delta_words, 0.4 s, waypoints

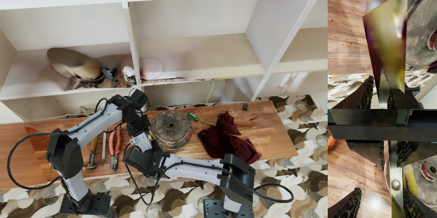R -73 821 358, -12 62 77, 87 -31 38, 52. L -82 827 410, 37 93 -7, 87 -32 37, 19. Camera 963, 0 83 55, 100 1 0

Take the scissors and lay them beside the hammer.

R right 27 up 46 near 23 ccw 2 tipleft 1 open 1 L left 19 down 2 near 3 tipnear 1 cw 1 tipleft 2 close 19
